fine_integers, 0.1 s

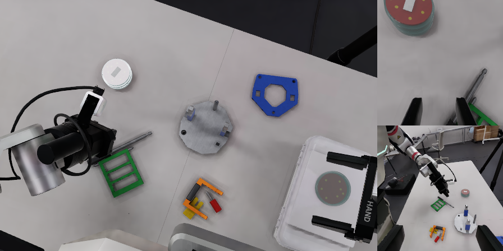R 242 -175 396, -7 94 -33, 99 2 -14, 88. L 237 258 49, 43 -19 -88, -9 -98 17, 40. Camera 165 19 1067, 15 5 -99, 33 -94 0
24204,-17460,39555,-14853,-13671,-8880,8800,23729,25807,4898,28756,-664,6719,3950

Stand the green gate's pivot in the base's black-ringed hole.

24205,-17460,39555,-14853,-13671,-8880,8800,19347,24024,4773,27992,-5620,7529,3968
